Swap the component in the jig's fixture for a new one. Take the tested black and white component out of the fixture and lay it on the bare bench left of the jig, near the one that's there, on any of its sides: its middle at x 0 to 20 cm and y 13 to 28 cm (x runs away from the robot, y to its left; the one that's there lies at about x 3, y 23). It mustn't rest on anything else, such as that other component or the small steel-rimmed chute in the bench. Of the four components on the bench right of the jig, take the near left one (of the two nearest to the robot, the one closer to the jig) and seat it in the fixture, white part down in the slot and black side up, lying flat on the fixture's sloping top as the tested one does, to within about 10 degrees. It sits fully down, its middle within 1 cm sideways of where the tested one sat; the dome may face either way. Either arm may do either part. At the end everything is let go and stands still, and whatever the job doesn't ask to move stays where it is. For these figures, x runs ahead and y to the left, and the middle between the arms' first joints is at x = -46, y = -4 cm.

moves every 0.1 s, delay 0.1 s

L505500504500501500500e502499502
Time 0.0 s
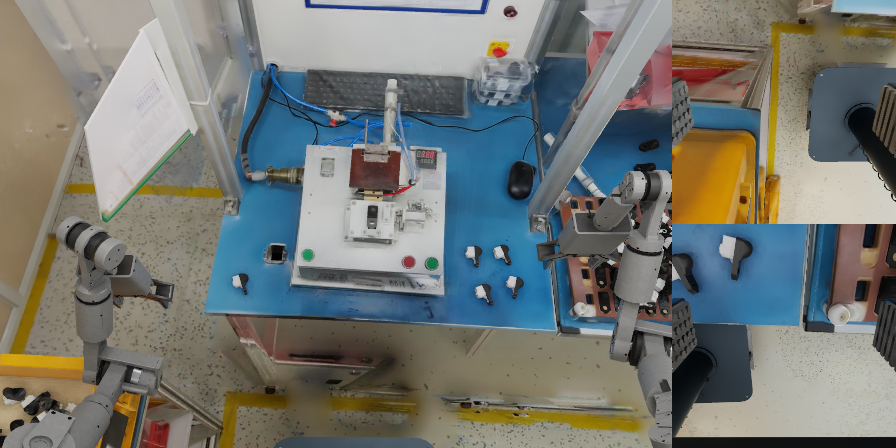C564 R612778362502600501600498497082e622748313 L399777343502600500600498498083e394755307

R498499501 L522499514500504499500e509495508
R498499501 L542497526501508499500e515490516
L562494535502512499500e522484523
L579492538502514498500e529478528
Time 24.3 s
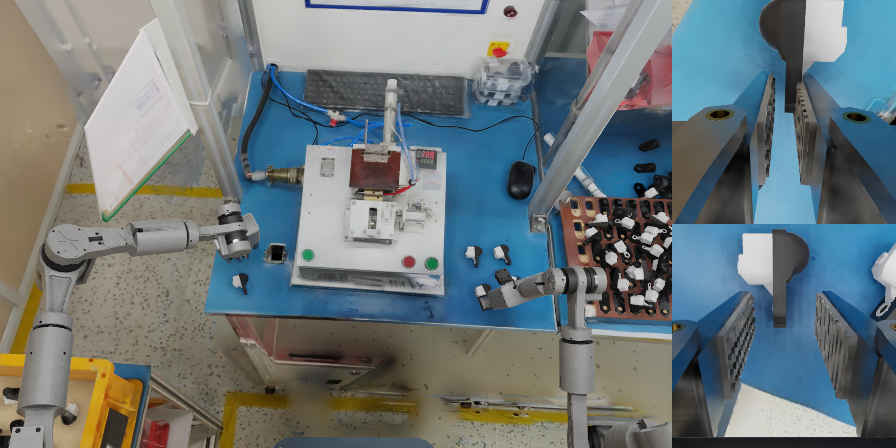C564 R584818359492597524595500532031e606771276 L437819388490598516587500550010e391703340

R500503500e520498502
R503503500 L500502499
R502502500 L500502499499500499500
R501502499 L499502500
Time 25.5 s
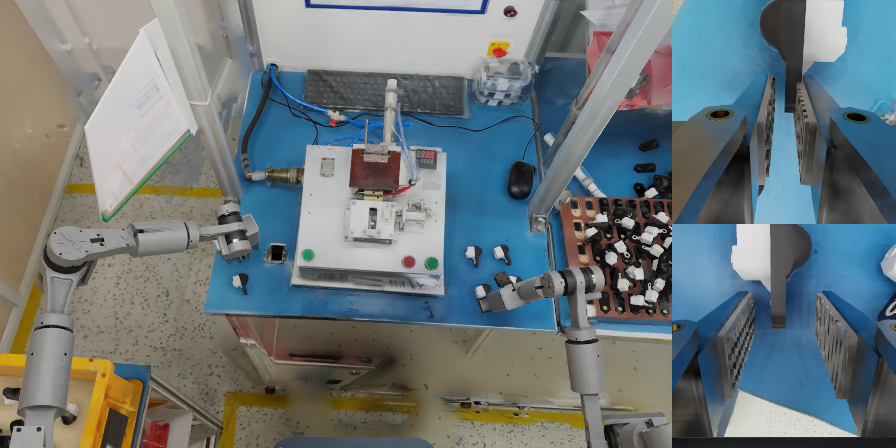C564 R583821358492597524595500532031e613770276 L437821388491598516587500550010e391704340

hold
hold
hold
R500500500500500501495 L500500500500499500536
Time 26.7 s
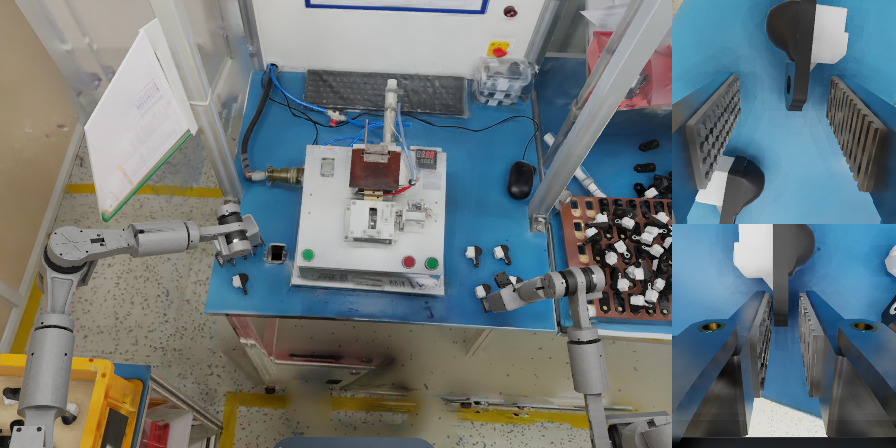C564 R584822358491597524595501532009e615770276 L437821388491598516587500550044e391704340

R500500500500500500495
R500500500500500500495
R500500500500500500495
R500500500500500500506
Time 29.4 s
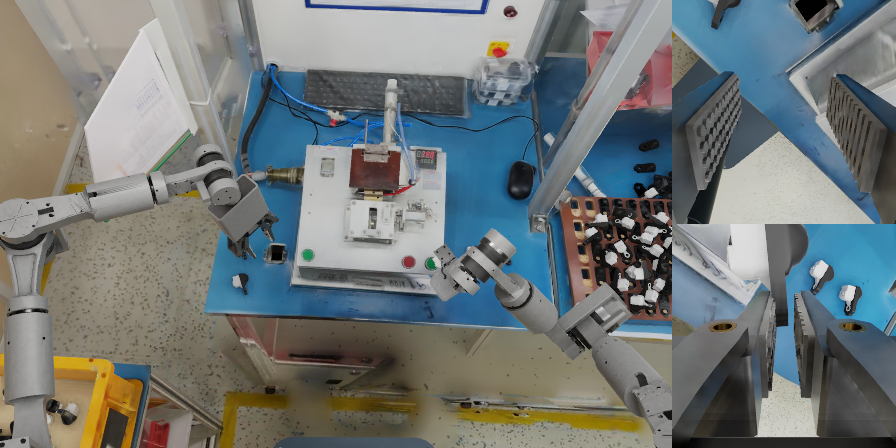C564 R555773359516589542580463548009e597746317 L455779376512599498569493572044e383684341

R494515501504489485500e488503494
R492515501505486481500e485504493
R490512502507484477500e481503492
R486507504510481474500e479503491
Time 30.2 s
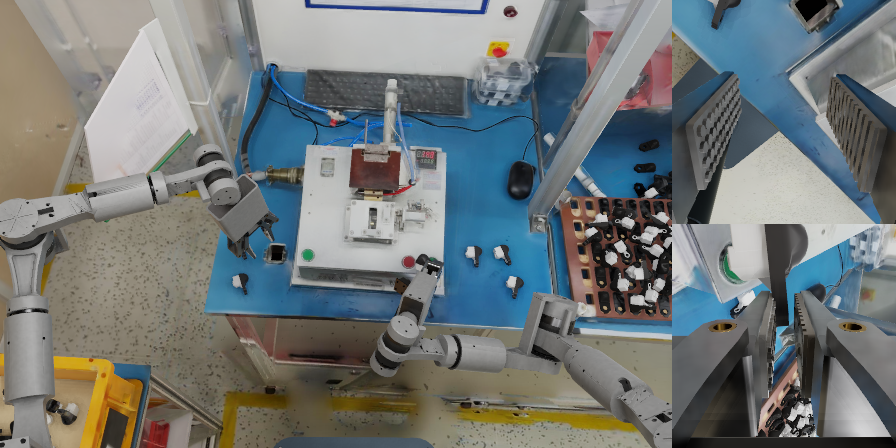C564 R544776364538549579505414551009e583748311 L455779376512599498569493572044e383684341

R461472498520479476500e482500492
R462471494519482480500e485500493
R466474492517485483500e487499494
R473479491513489488500e490499496
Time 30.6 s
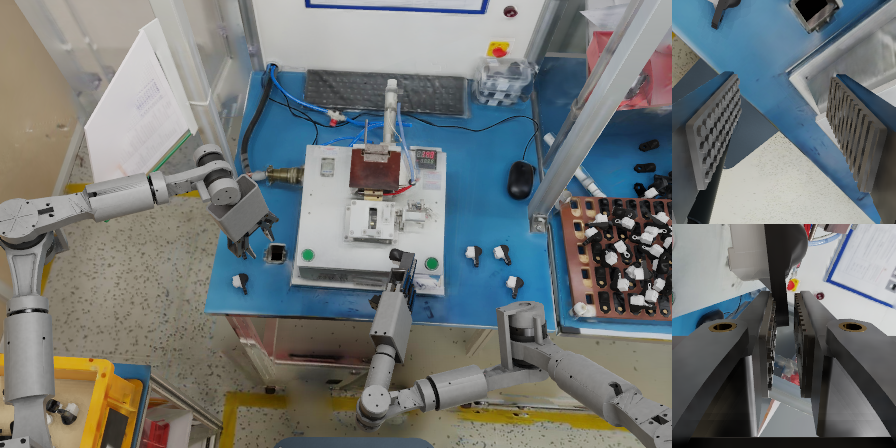C564 R527763362522512597464409519009e577748308 L455779376512599498569493572044e383684341

R483487494507494493500e493499497
R493495497503498498500e497500499
hold
hold
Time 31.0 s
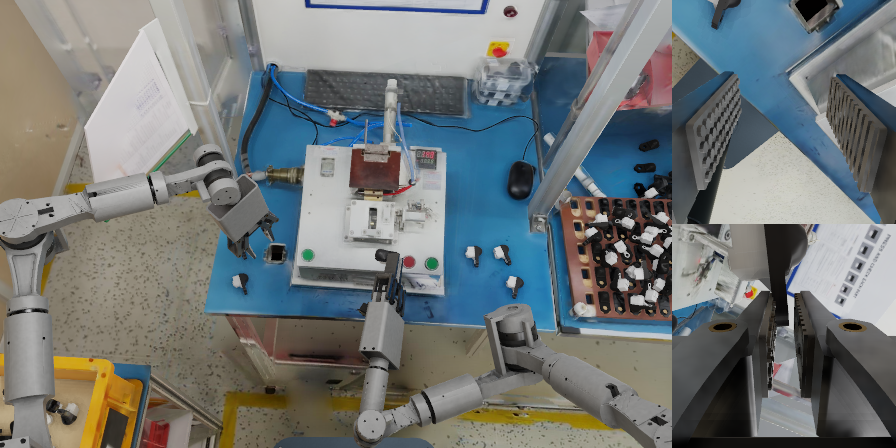C564 R524761361519506598460410514009e575748307 L455779376512599498569493572044e385684342

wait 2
L518496499499497497500e507500502
L563482495495490489500e527501506
L609465488489484481500e548502509
L631452477485482477500e559501508
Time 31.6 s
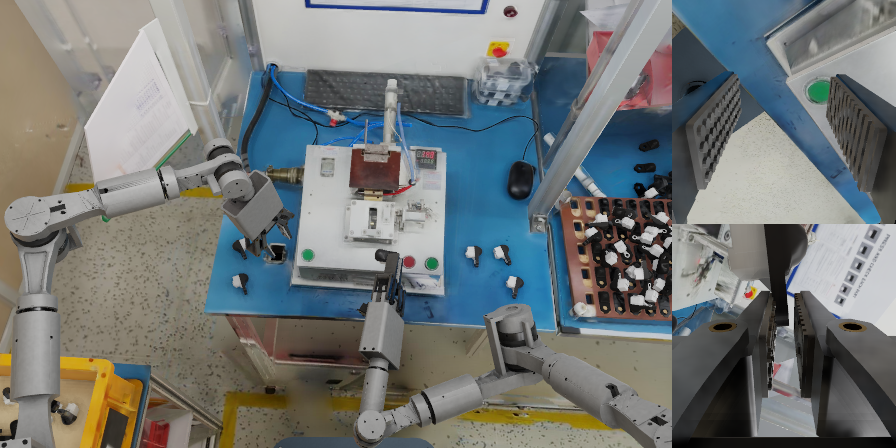C564 R524761361519506598460410514009e575748307 L478772374527596492556491582044e393684343

L619451472484484480500e555501504
L578465478488491487500e539500501
L532485490495497495500e517500500
L506497497
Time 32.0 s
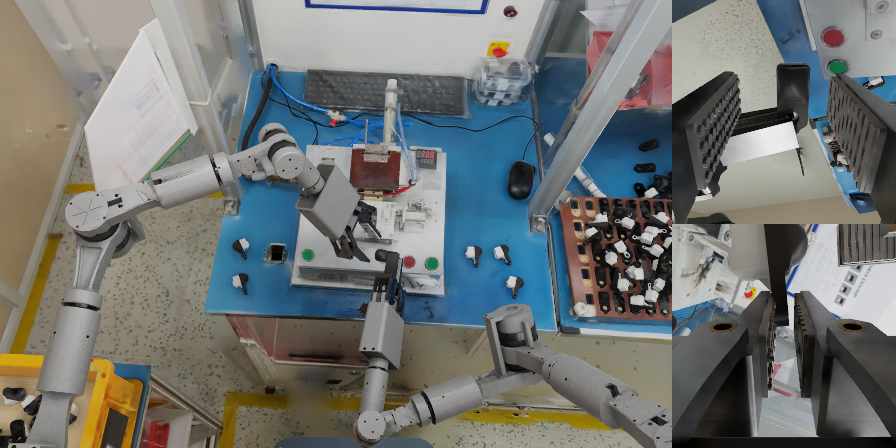C564 R524761361519506598460410514009e575748307 L513757364548586482542495591044e409684344

hold
hold
hold
L505509500e505505500
L513524499499499500500e513513499
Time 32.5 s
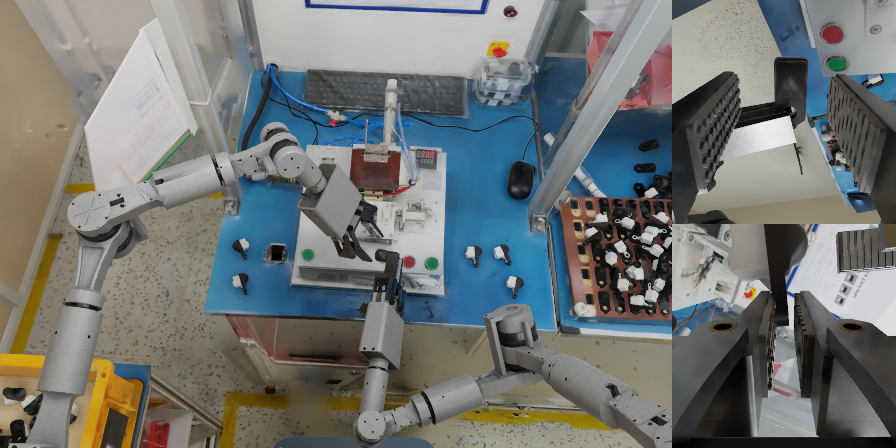C564 R524761361519506598460410514009e575748307 L513758365548586483541495591044e411685344

L514527497e514515498
L506515497e507509499
L501504499
hold
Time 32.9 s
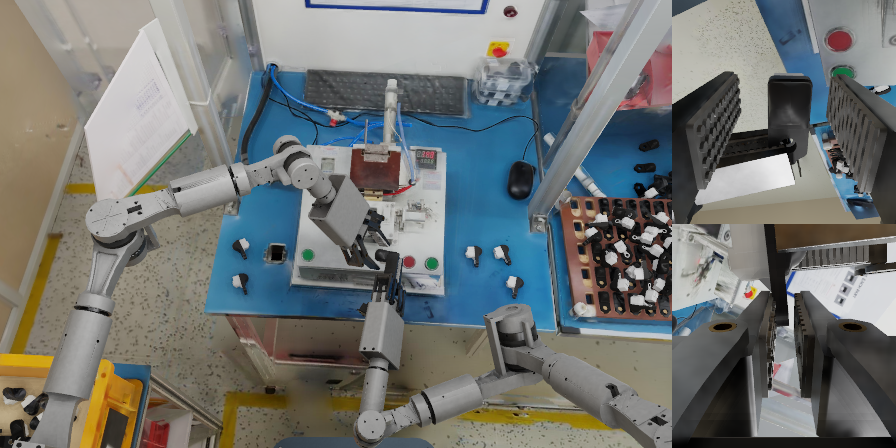C564 R524761361519506598460410514009e575748307 L517765364548586482541497591044e414689344

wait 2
L501500501500499500495
L502500501500499500495
L501500501500500500491
L500500500500500500491
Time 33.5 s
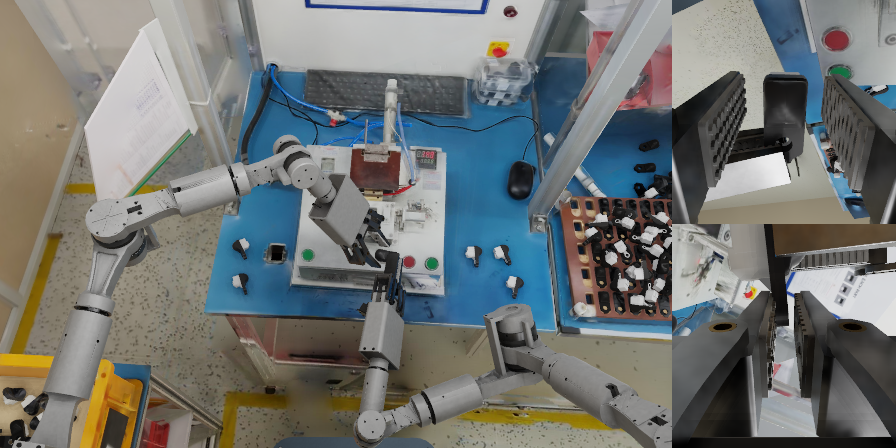C564 R524761361519506598460410514009e575748307 L517765365548586483539496592038e414689344

L500500500500500500491
L500500500500500500491
L500500500500500500491
L500500500500500500491
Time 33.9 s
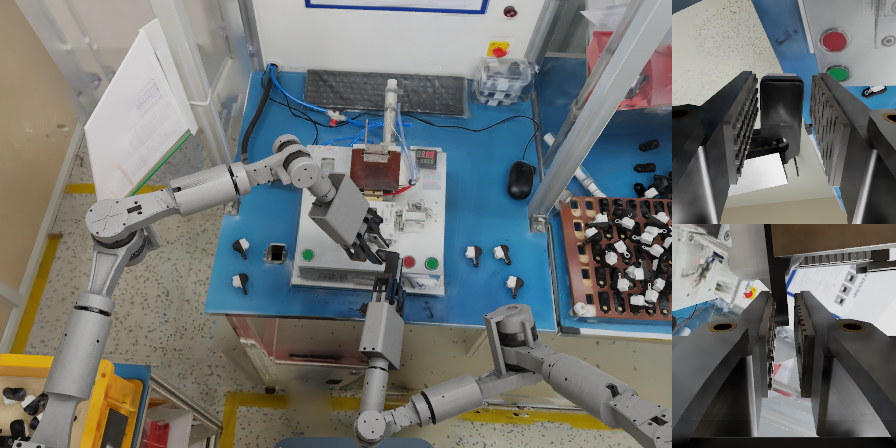C564 R524761361519506598460410514009e575748307 L517765364548586482540497592021e414689344

L500500500500500500491
L500500500500500500495
L500500500500500500495
R500500500500500500540 L500500500500500500495
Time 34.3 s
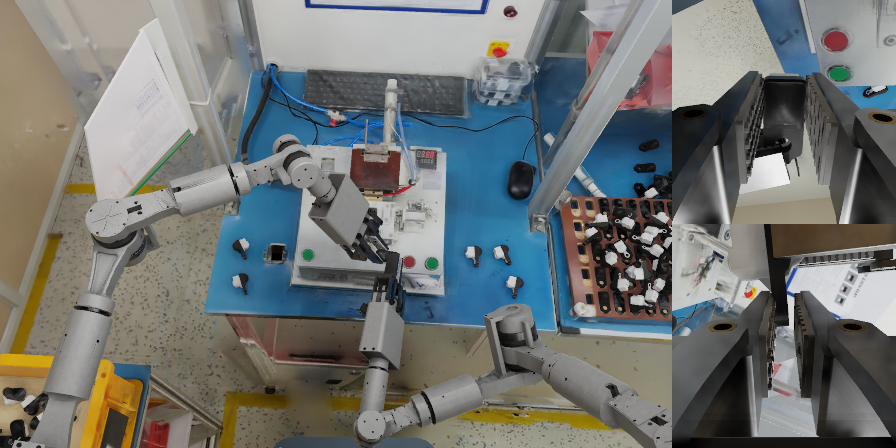C564 R524761361519506598460410514012e575748307 L517765364548586482540497592021e414689344

R500500500500500500540 L500500500500500500506
R500500500500500500533
R500500500500500500514
hold
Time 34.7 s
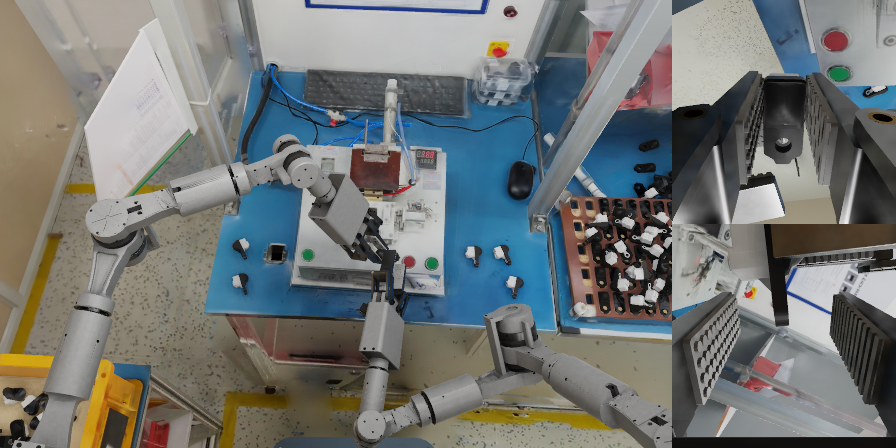C564 R524761361519506598460410514048e575748307 L517765364548586482540497592021e414689344

hold
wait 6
L501500501501501500500e503500500
L502500505504504501500e506500499
L503500510508509501500e511501499
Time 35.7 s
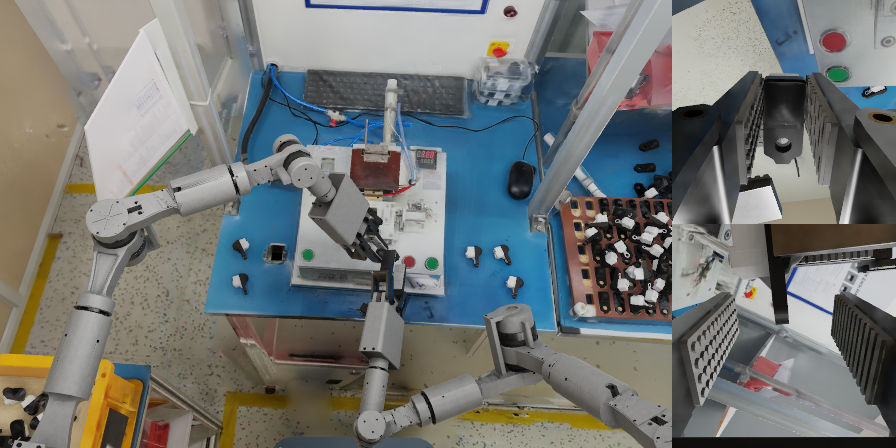C564 R524761361519506598460410514048e575748307 L517766366547587484542494591021e416689343

L506499514512513502500e515503498
L507499517515515503500e519504497
L508498519517518504500e522504496
L506498521518520505500e525504495
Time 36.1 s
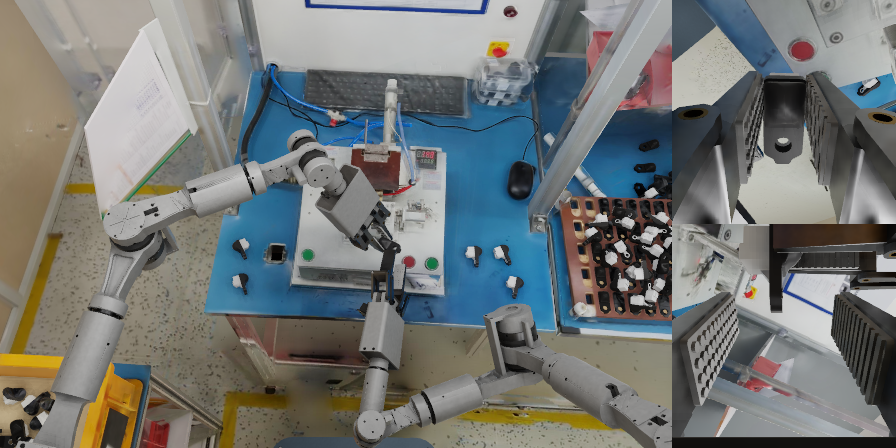C564 R524761361519506598460410514048e575748307 L519765375539592495565476572021e425691342

L506498522518521507500e527505494
L504498522517522509500e530505492
L503497520516523510500e530505491
L500498518516522511500e527506490
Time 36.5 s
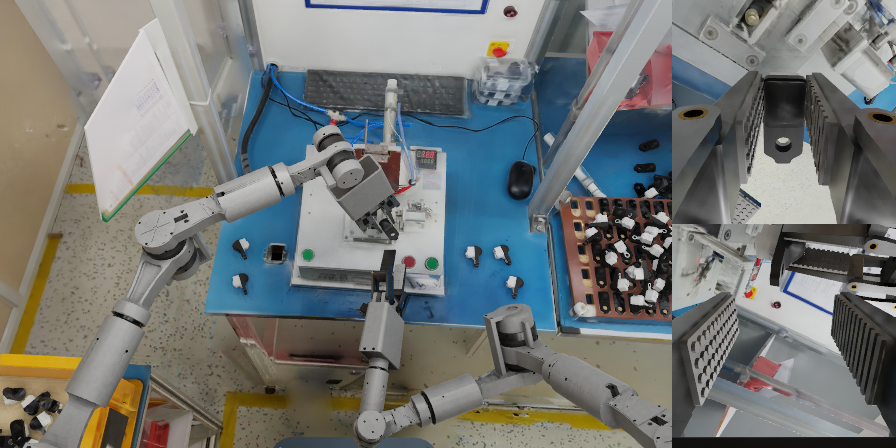C564 R524761361519506598460410514048e575748307 L519765384528596507586471542021e435692339

L498499516514521512500e525506490
L496500513511520513500e526506489
L494500510510517513500e524506489
L494500506508516512500e519506490
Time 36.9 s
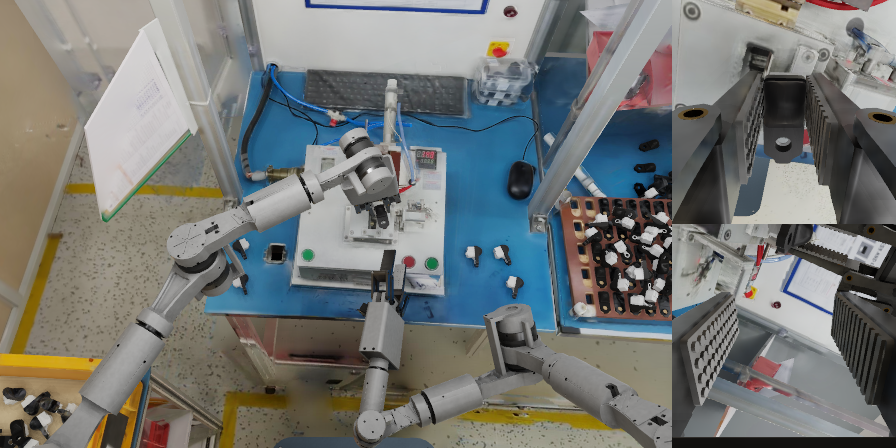C564 R524761361519506598460410514048e575748307 L516764391512597521599486507021e446695334

L493501504506514511500e517504490
L494501503504510509500e515503491
L496501501502508507500e512502493
L498500500501505504500e508501495
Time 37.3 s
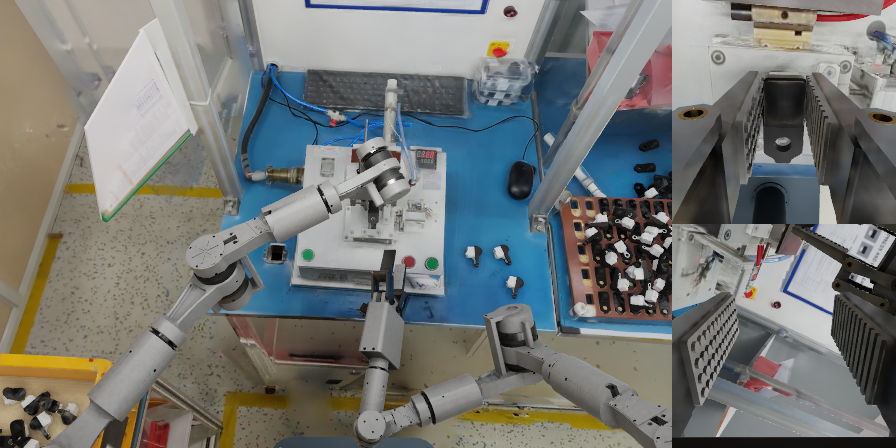C564 R524761361519506598460410514048e575748307 L514765393504597525600498492021e451696332

Le503501498
hold
hold
hold
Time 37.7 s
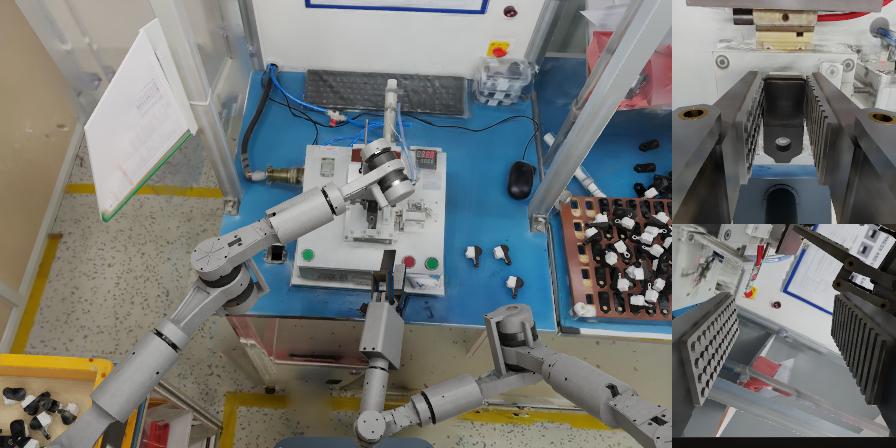C564 R524761361519506598460410514048e575748307 L514764393503597525600499491021e453696331

hold
L500501500
L500502499
L500503499
L500503499
L499502500
L500502500e498494502
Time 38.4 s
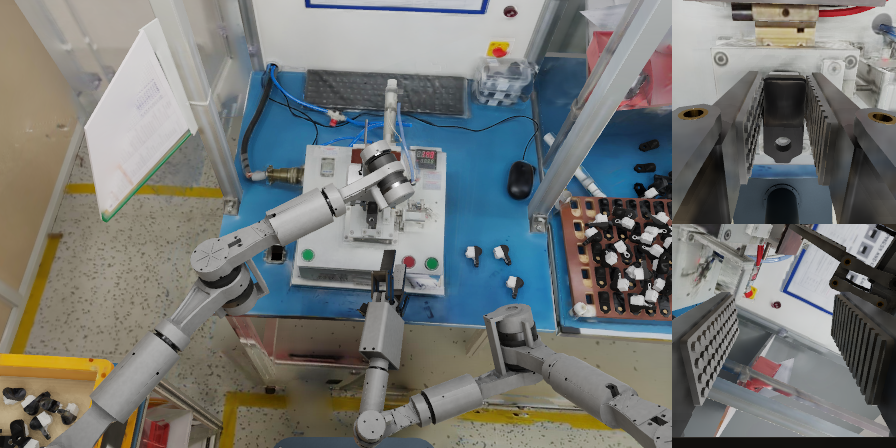C564 R524761361519506598460410514048e575748307 L514765392503597525600499490021e452697331

L500502500e498493502
L498502501
L499502501
L500502500
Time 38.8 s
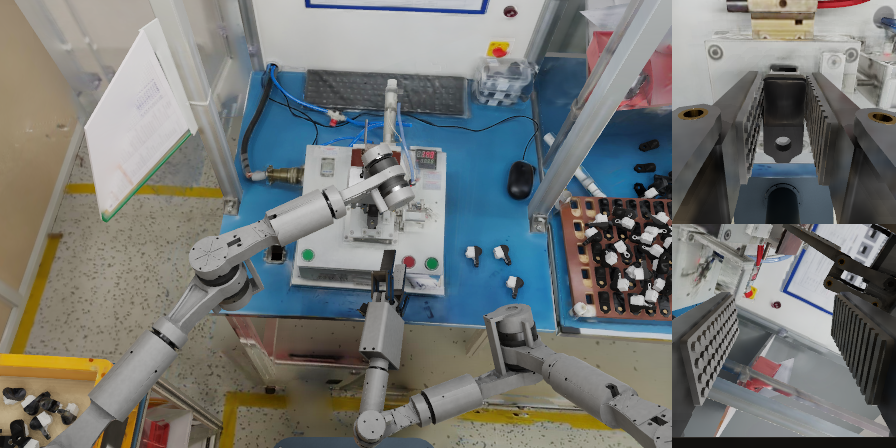C564 R524761361519506598460410514048e575748307 L514766392503597525600499490021e452696331

L500502500
L500503500500499501500
L500503500e500493501
L500502500e497493503
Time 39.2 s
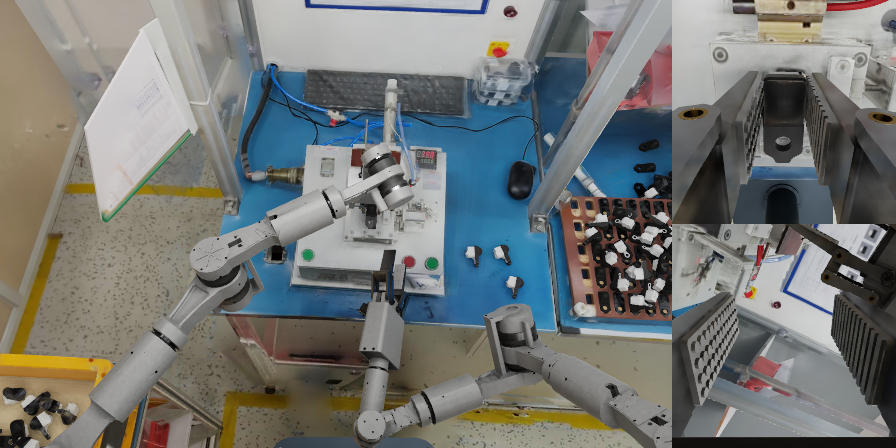C564 R524761361519506598460410514048e575748307 L514768391502597524600500491021e452696331

L498501503
L499502502
L500502501
L500502501
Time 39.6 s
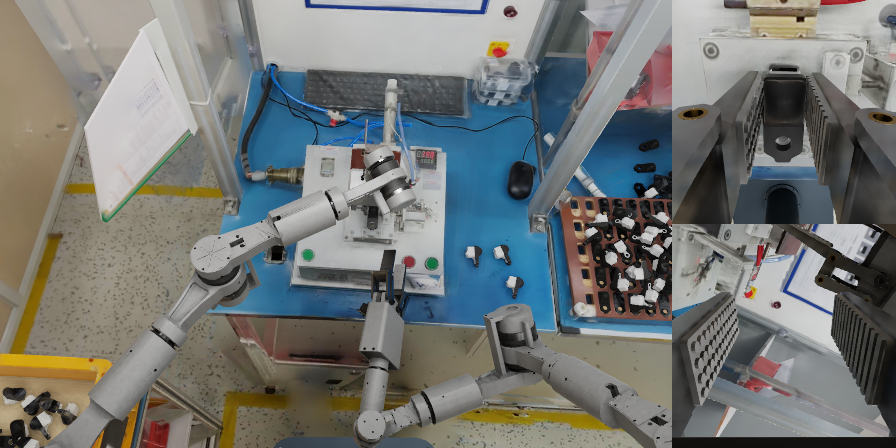C564 R524761361519506598460410514048e575748307 L514768392502597525600500491021e452694331

Le496496503
L500501501e496495503
L499502501
L500502501
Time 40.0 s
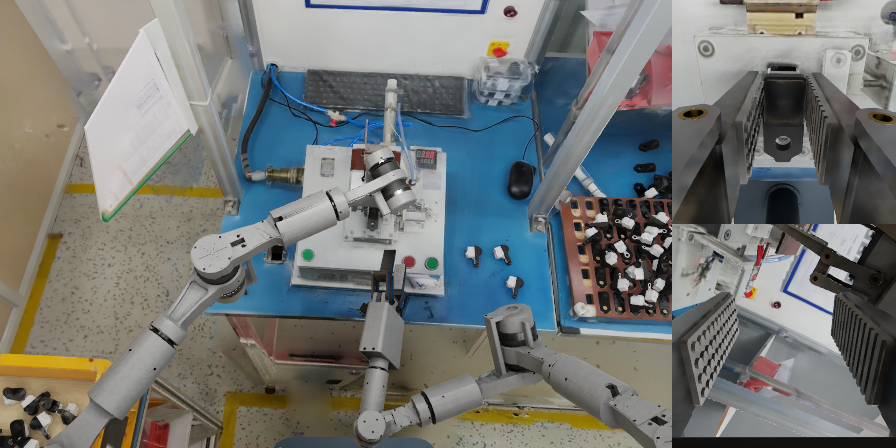C564 R524761361519506598460410514048e575748307 L514769392502597525600500491021e453694331

L500502501
L500502501
L500502501
Le496496503
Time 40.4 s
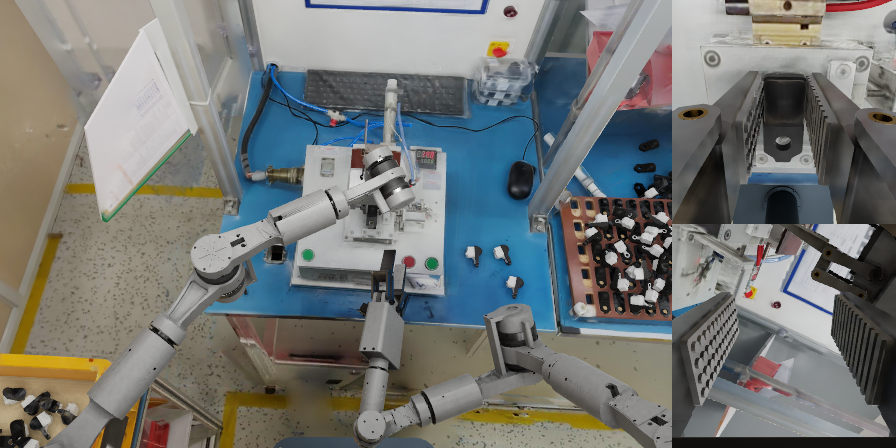C564 R524761361519506598460410514048e575748307 L514770392502597525600500491021e453693331

L500502500e496495503
L499502501
L499502502
L500502501
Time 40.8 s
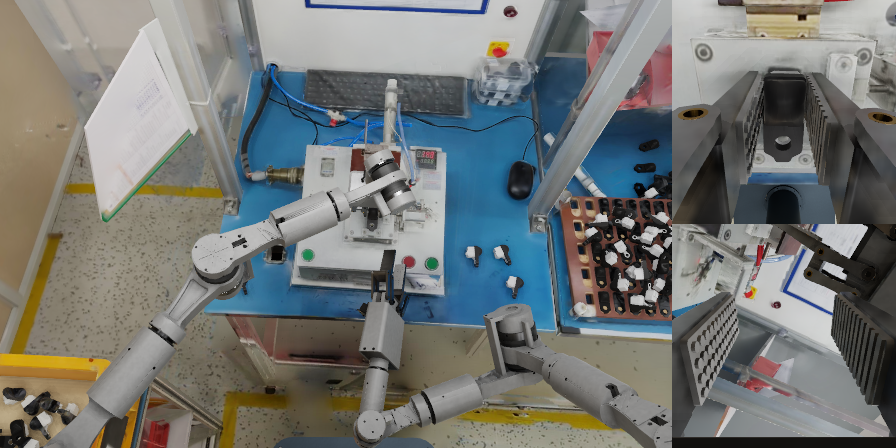C564 R524761361519506598460410514048e575748307 L514771393502597525600500491021e453693331

L500502501
L500502501
L500502501e497497502
L500502500e496496503
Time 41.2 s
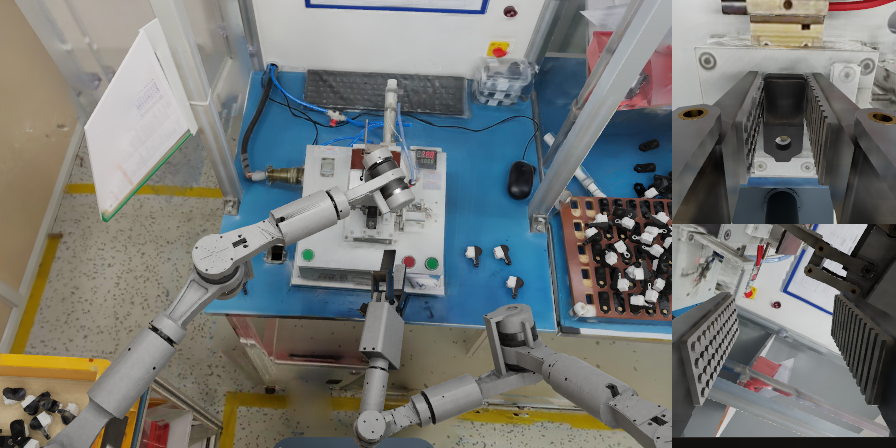C564 R524761361519506598460410514048e575748307 L514772393502597525600500491021e453692331

L498502501
L499502501
L500502501
L500500500
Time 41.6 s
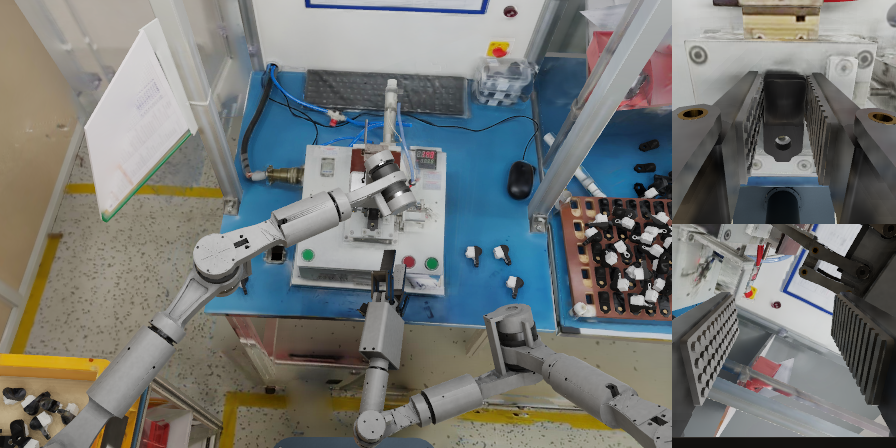C564 R524761361519506598460410514048e575748307 L514772393502597525600500491021e453692331

L500500500
hold
L500500500
L499499500
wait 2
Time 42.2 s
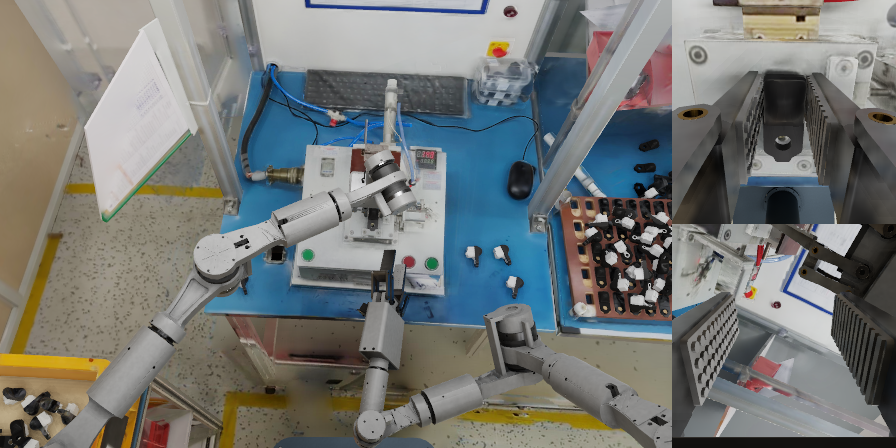C564 R524761361519506598460410514048e575748307 L514772393502597525600500491021e453692331

hold
hold
L500500500500500500514
L500500500500500500514
L500500500500500500512
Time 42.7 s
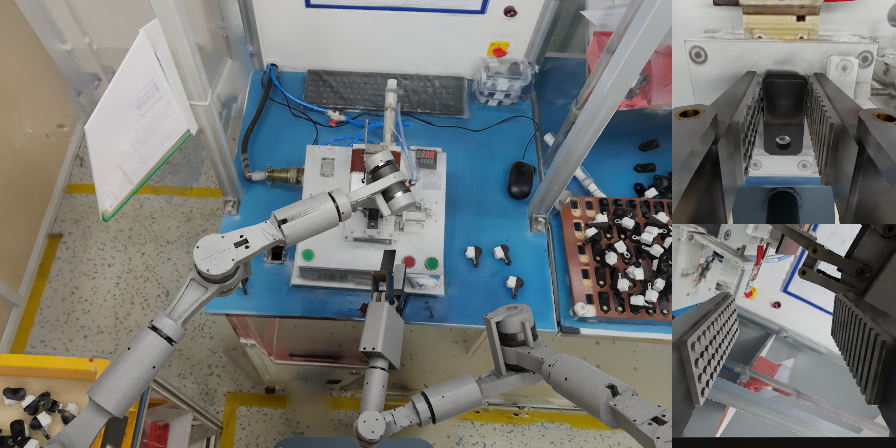C564 R524761361519506598460410514048e575748307 L514772393502597525600500491032e453692331

hold
hold
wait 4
L499480495
L499461489
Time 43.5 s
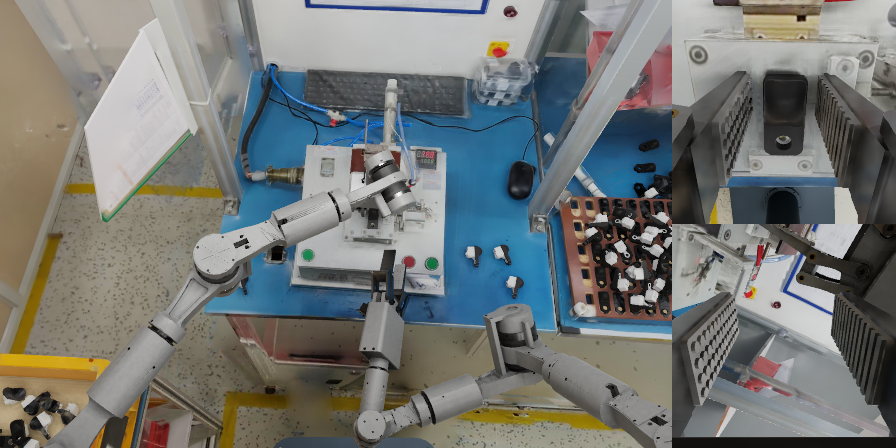C564 R524761361519506598460410514048e575748307 L514768391501597524600501491033e451688332

L500452490
L500453489
L500472494
L501491499
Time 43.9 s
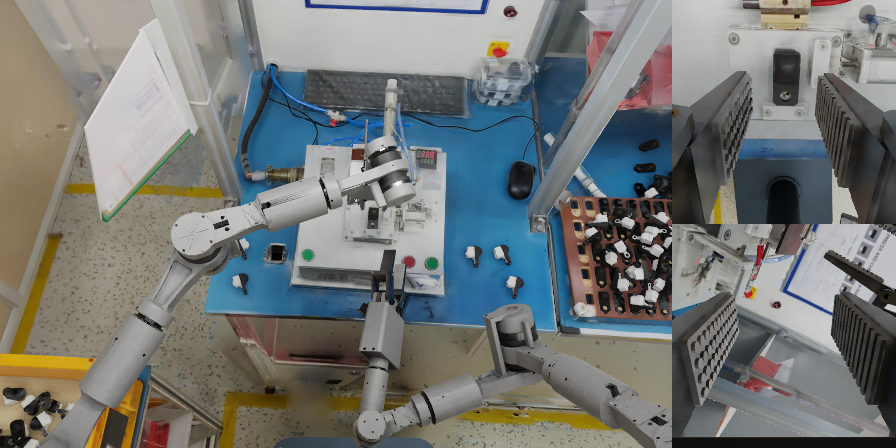C564 R524761361519506598460410514048e575748307 L514753387502597525600500491033e448681334

hold
hold
hold
hold
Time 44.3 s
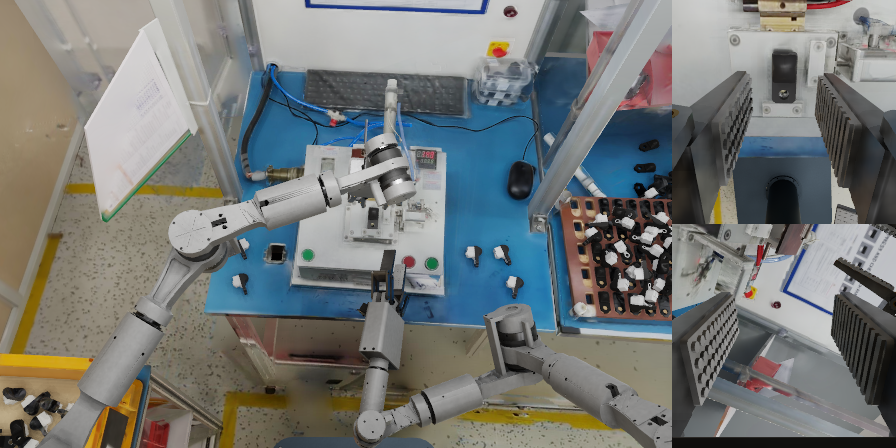C564 R524761361519506598460410514048e575748307 L514753387502597525600500491033e448680334

hold
hold
hold
hold
